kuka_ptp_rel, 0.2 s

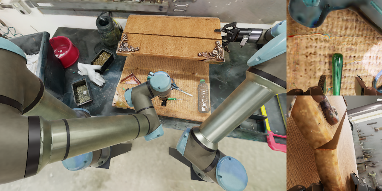R joints 55 -44 65 -62 -20 -38, 766 -368 193, 32 92 -21, 29 11 95, 36. L joints 25 -81 128 -152 -84 27, 353 -73 74, 20 -17 -96, 98 1 20, 44. Camera 77 1 748, 38 9 -92, 10 -99 -6

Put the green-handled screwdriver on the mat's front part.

R: PTP_REL {A1 -0.14, A2 0.22, A3 1.42, A4 -1.48, A5 0.15, A6 -4.01}
R: GRIP(0.0)
L: PTP_REL {A1 -0.23, A2 -1.44, A3 -0.42, A4 1.89, A5 0.05, A6 -0.22}
L: GRIP(44.8)
